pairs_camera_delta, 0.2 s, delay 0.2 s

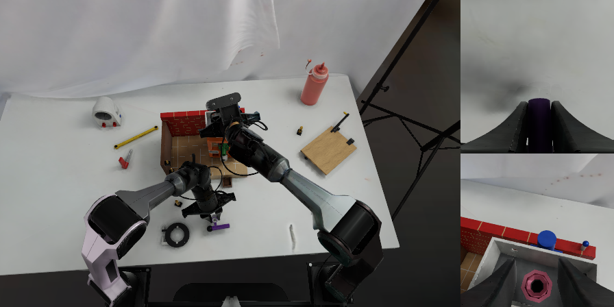R -19 -105 799, -24 -40 88, 95 -30 12, 35. L -52 202 897, 19 67 71, 95 -31 5, 18. Camera 940, -1 -42 -91

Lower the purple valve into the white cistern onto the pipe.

R: position x=+0 y=+0 z=+0 grip=+1 | L: position x=-3 y=-2 z=-8 rotation rx=-0.2 ry=-0.6 rz=+0.2 grip=-18
